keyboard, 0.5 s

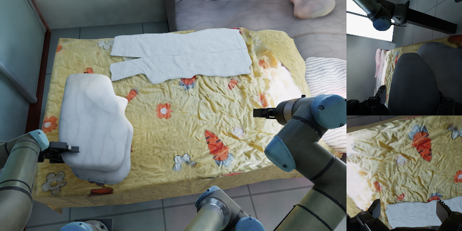R 353 712 383, -1 89 45, -100 -1 1, 88. L -366 945 310, 93 36 9, -34 93 -16, 72. Camera 1125, 3 89 46, 100 -3 0

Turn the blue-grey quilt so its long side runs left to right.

R> a18 f21 w13 k5 e8 j12 L> a29 r1 s11 e7 x40
